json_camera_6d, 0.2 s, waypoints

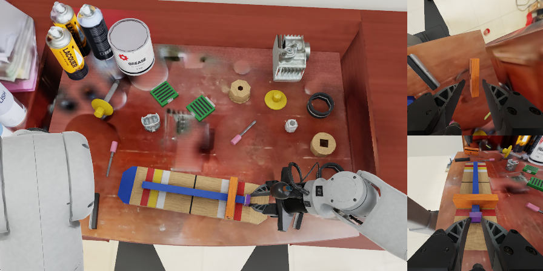R 118 161 926, -72 16 67, 15 -91 38, 23. L -368 121 932, -20 27 94, -87 -49 -4, 41. Camera 972, 0 -38 -93
{"right": {"position": [0.118, 0.161, 0.926], "rotation": [-0.675, -0.374, -0.636, 0.152, -0.914, 0.377], "gripper": 0.023}, "left": {"position": [-0.368, 0.121, 0.932], "rotation": [-0.455, 0.826, -0.332, -0.869, -0.494, -0.039], "gripper": 0.041}}

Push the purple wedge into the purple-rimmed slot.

{"right": {"position": [0.119, 0.163, 0.929], "rotation": [-0.681, -0.376, -0.629, 0.153, -0.912, 0.380], "gripper": 0.000}, "left": {"position": [-0.368, 0.121, 0.932], "rotation": [-0.455, 0.826, -0.332, -0.869, -0.494, -0.039], "gripper": 0.042}}
